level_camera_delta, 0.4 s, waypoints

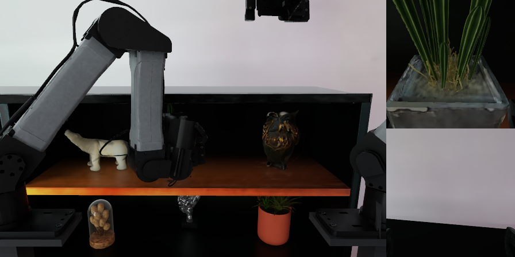R 180 -117 725, -12 22 97, 99 1 12, 98. L -49 218 727, -10 7 99, 99 -4 11, 98. Camera 494, 0 22 98, 100 0 0

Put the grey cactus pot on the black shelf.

R500500500500500500500 L501509504499501502501
